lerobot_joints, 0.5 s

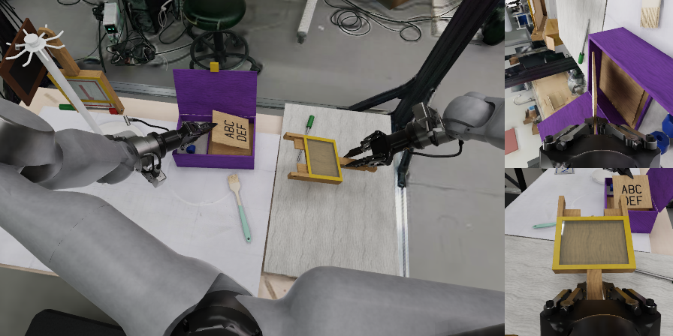R joints 37 57 -107 80 69 16 -45, 465 -9 96, -15 74 -65, 98 19 0, 22. L joints 128 28 -33 -86 22 -7 -53, 516 356 117, 70 -62 -37, -8 45 -89, 4. Camera 6 173 872, 46 7 -88, 15 -99 0
{"right_j1.pos": 37.3, "right_j2.pos": 56.5, "right_j3.pos": -107.4, "right_j4.pos": 79.9, "right_j5.pos": 69.3, "right_j6.pos": 16.3, "right_j7.pos": -44.7, "right_grip.pos": 25, "left_j1.pos": 127.8, "left_j2.pos": 27.9, "left_j3.pos": -33.0, "left_j4.pos": -85.8, "left_j5.pos": 21.7, "left_j6.pos": -7.5, "left_j7.pos": -52.6, "left_grip.pos": 4}

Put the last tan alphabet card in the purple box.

{"right_j1.pos": 37.3, "right_j2.pos": 56.5, "right_j3.pos": -107.4, "right_j4.pos": 79.9, "right_j5.pos": 69.3, "right_j6.pos": 16.3, "right_j7.pos": -44.7, "right_grip.pos": 0, "left_j1.pos": 132.7, "left_j2.pos": 29.6, "left_j3.pos": -35.5, "left_j4.pos": -83.1, "left_j5.pos": 21.8, "left_j6.pos": -7.5, "left_j7.pos": -54.9, "left_grip.pos": 0}
